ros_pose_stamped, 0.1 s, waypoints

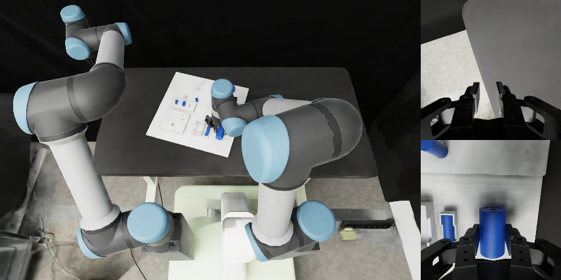R 413 22 40, -1 0 -100, -28 -96 0, 31. L 690 553 135, 1 1 -100, -30 -95 -1, 21. Camera -144 47 1025, 46 2 -89, -1 -100 -2
right_pose: {position: {x: 0.4130, y: 0.0219, z: 0.0404}, orientation: {x: -0.990, y: 0.140, z: 0.003, w: 0.002}}
right_gripper: {position: 0.0305}
left_pose: {position: {x: 0.6898, y: 0.5528, z: 0.1350}, orientation: {x: -0.988, y: 0.154, z: -0.003, w: 0.004}}
left_gripper: {position: 0.0206}

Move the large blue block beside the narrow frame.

right_pose: {position: {x: 0.4138, y: 0.0234, z: 0.0535}, orientation: {x: -0.990, y: 0.140, z: -0.004, w: -0.001}}
right_gripper: {position: 0.0002}
left_pose: {position: {x: 0.6901, y: 0.5531, z: 0.1355}, orientation: {x: -0.987, y: 0.158, z: 0.001, w: 0.004}}
